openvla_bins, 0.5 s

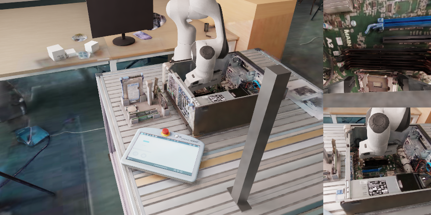R 216 -95 1394, 4 55 83, -94 30 -15, 78. Camera 812, 0 -80 -60

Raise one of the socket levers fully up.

128 128 129 128 129 128 255
